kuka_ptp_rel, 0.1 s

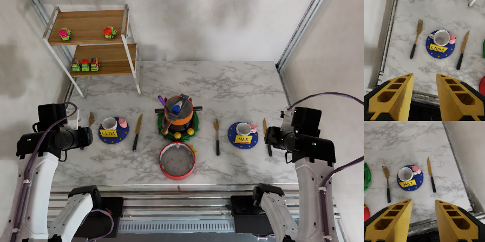R joints -12 46 50 -61 0 -1, 203 -355 198, 53 -13 -84, -23 -97 0, 37. L joints 10 50 51 -61 -2 0, 212 343 188, 49 11 -86, 18 -98 -2, 36. Camera -109 -6 850, 50 -1 -86, -1 -100 1

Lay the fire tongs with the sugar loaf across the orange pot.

R: GRIP(38.4)
L: PTP_REL {A1 -0.06, A2 0.09, A3 0.12, A4 -0.15, A5 -0.12, A6 0.01}
L: GRIP(36.7)
